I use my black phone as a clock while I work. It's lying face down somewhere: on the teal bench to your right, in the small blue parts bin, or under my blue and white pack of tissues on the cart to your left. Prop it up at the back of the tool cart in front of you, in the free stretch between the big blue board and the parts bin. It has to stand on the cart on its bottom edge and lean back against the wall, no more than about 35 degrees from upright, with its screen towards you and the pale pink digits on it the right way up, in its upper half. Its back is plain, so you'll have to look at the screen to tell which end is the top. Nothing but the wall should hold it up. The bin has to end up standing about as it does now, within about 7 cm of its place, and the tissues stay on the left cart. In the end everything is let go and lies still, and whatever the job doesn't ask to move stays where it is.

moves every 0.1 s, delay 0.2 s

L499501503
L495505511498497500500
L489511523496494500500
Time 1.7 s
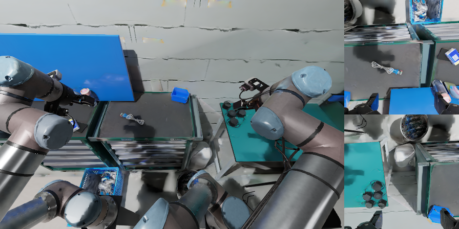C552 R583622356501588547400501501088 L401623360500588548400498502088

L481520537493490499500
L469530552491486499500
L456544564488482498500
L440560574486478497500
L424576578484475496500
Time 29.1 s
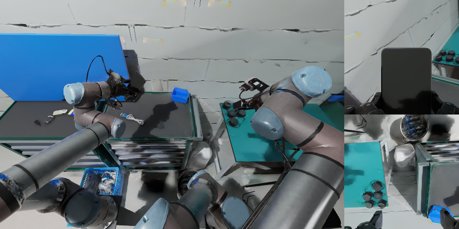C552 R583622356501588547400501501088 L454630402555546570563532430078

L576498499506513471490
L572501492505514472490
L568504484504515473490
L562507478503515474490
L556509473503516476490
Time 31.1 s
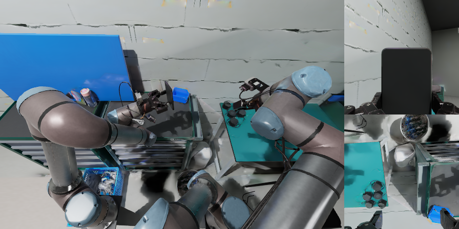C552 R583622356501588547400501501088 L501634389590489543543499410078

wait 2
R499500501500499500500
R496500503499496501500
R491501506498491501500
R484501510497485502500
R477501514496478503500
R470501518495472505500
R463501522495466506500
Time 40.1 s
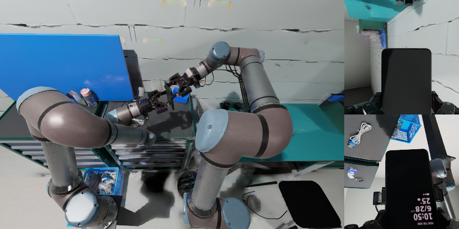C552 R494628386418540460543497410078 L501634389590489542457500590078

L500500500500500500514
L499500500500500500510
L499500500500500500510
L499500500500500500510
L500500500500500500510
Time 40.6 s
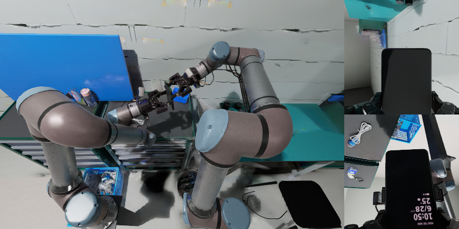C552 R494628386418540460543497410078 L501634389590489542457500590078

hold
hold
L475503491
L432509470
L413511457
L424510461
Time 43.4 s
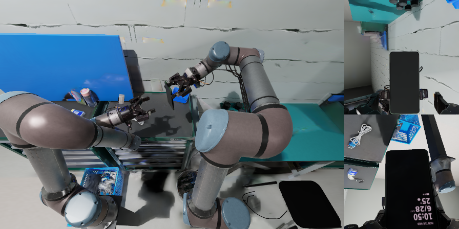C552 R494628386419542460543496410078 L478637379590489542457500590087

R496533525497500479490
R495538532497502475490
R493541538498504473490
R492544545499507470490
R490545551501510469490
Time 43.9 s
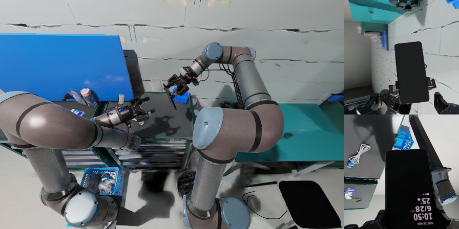C552 R493637392428555458541484410078 L478637378590489542457500590087

R489544556503513468490
R487543561505516468490
R484540565506518469490
R482537568508521471490
R480533569510523474490
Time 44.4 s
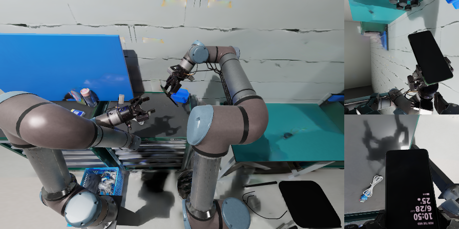C552 R490650408446576465524474407078 L478637378590489542457500590087

R478528569511524476490
R477523567512525479490
R476518563513525482490
R477514558513524486490
R478511552512522489490
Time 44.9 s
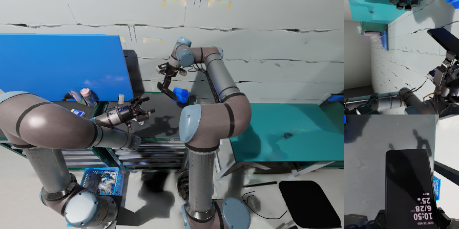C552 R485659428463591483495480402078 L478637378590489542457500590087

R480508544511519492490
R483505535509515494490
R487503525507511496490
R491502516504507497490
R495502509502504498490
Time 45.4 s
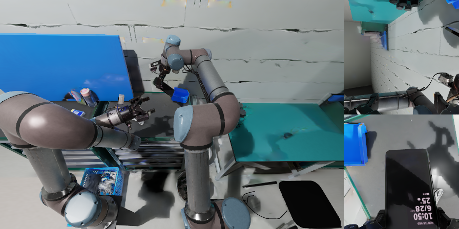C552 R479662443472596501472493404078 L478637378590489542457500590087

R497501505
R499501503
R499501502
hold
hold
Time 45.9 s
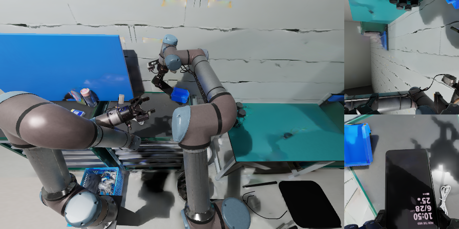C552 R478662446475597505468497405078 L478637378590489542457500590087

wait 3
R500502501501501500490
R498506507502503500490
R496512517505507499490
R493519528507512498490
R491528539510516498490
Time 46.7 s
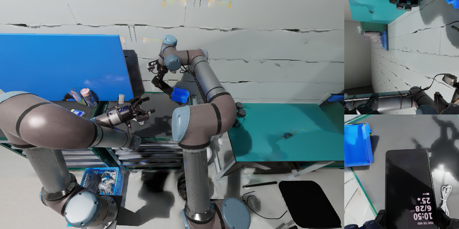C552 R477663447475597506466498406078 L478637378590489542457500590087

R488534549513521498490
R485539556516526499490
R482542561519530500490
R479543564521533502490
R478543564523535505490
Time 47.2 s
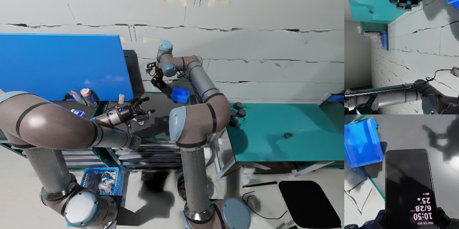C552 R475672459480596521450508414078 L478637378590489542457500590087

R476541561524537509490
R476539556525538512490
R477535550526538516490
R478532542526537518490
R480528534526535520490
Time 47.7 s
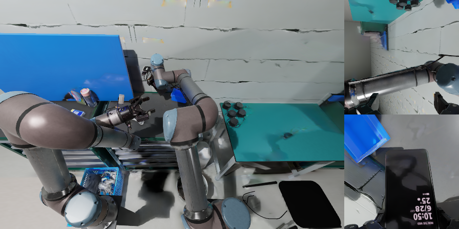C552 R468684478488587549422522441078 L478637378590489542457500590087

R482524526525533522490
R484521519523529522490
R487518513521526522490
R489515508518522520490
R492511504515517517490
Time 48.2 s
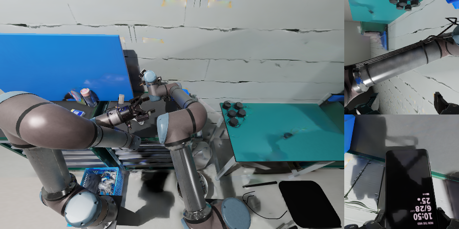C552 R462693489495567574403514481078 L478637378590489542457500590087

R495508501511512513490
R497505500507508508490
R499503500504504505490
R499502500502502502490
R500501500
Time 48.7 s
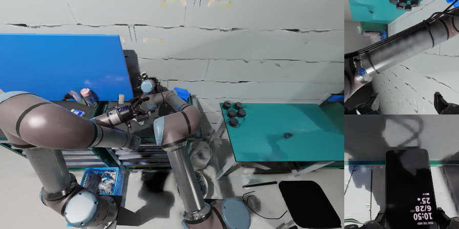C552 R460696490498556583400501497078 L478637378590489542457500590087

hold
hold
hold
hold
R500501500
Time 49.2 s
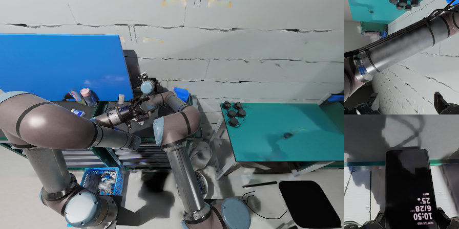C552 R460696490498555583400500498078 L478637378590489542457500590087

R500502500
R500503500
R500503500
R500504500
R500504500
R500504500
R500504501
R500504501
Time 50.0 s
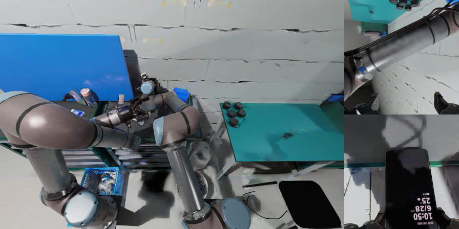C552 R460697490498555583400500498078 L478637378590489542457500590087

R500504501
R500503501
R500503501
R500503501501500501490
R500503501
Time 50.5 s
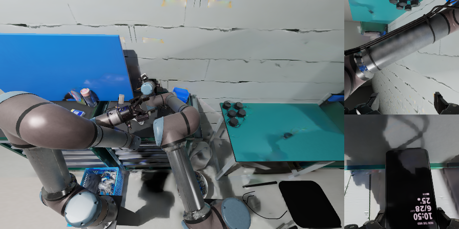C552 R460699490498555583400500498078 L478637378590489542457500590087

R500502501
R500502501
R500503501
R500502501
R501502501
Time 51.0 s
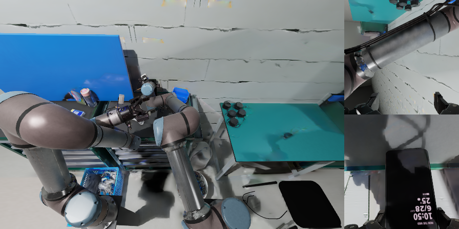C552 R460700490498555584400500498078 L478637378590489542457500590087

R501501501
R501501501
hold
R501501501
R501502501
R501502500
R501503500
R500500500
hold
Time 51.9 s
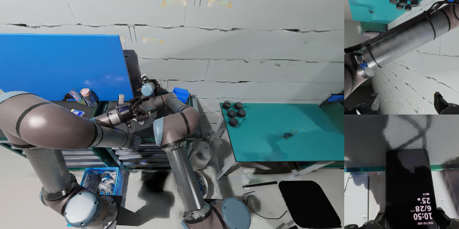C552 R460701490498554584400500498078 L478637378590489542457500590087

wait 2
R500501502498500500490
R500502504494500499490
R500502505493500499490
R500502505494500499490
R500501503495500499490
R500500502
hold
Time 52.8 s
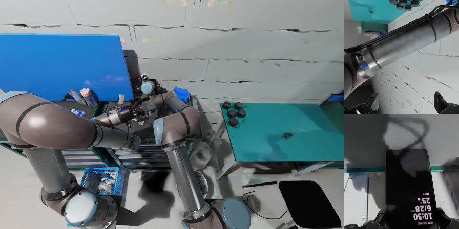C552 R459701491498558581400500498078 L478637378590489542457500590087

hold
hold
R501499501500500500514
R501499501501500501510
R501491491501500501510
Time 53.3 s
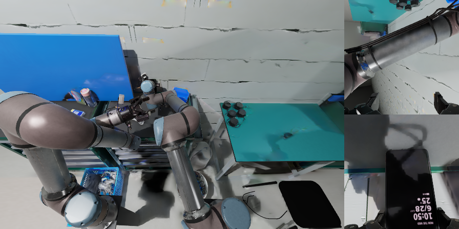C552 R459701491499560580400501498078 L478637378590489542457500590087

R501484481501500501510
R501471466501500500510
R501459453
R500458450
R501458451
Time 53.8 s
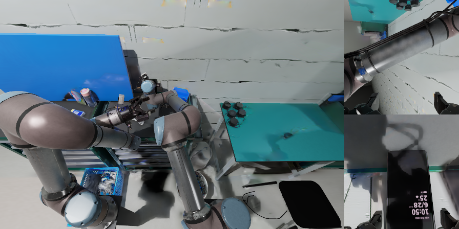C552 R460697487498560580400500498088 L478637378590489542457500590087

R500469463
R500479475
R499488485
R499494492
R499497496
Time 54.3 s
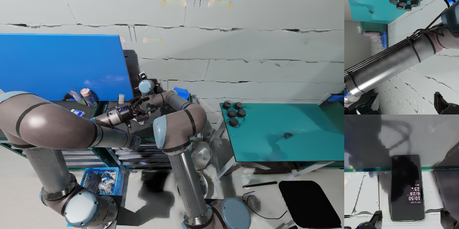C552 R460688476498560580400500498088 L478637378590489542457500590087

hold
hold
R500502503
R500502503
R500502503
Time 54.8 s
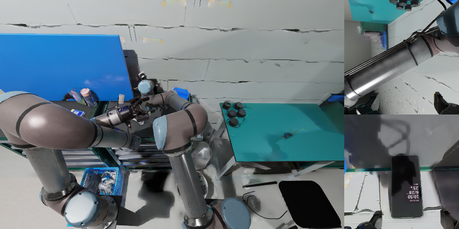C552 R460686474498559580400500498088 L478637378590489542457500590087

R500503502
R500503501
R501502500
hold
hold
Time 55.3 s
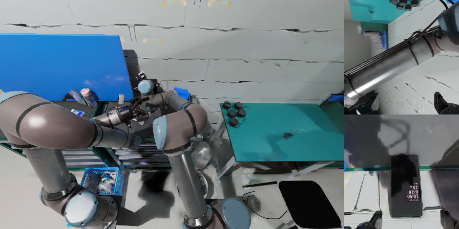C552 R460686474498559581400500498088 L478637378590489542457500590087

hold
hold
hold
hold
R499498500
R499497500
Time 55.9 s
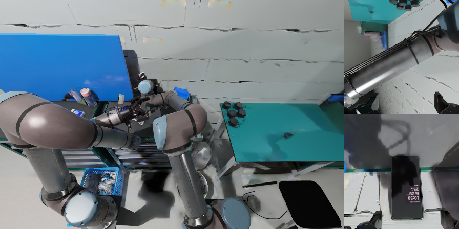C552 R460687474498560580400500498088 L478637378590489542457500590087

R499498501
hold
hold
hold
hold
hold
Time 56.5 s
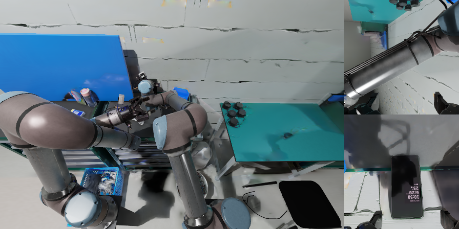C552 R460687474498559580400500498088 L478637378590489542457500590087

hold
R500502499
R500502499
R500502499
R500502499
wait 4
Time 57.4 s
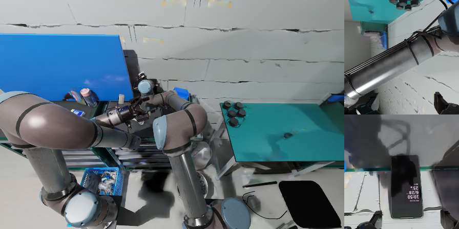C552 R460687474498559580400500498088 L478637378590489542457500590087

hold
hold
hold
hold
hold
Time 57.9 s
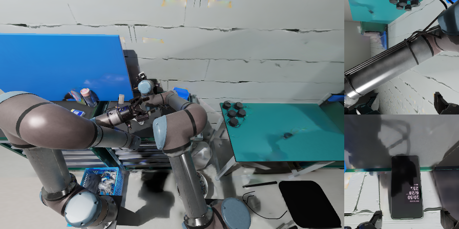C552 R460687474498559580400500498088 L478637378590489542457500590087

done
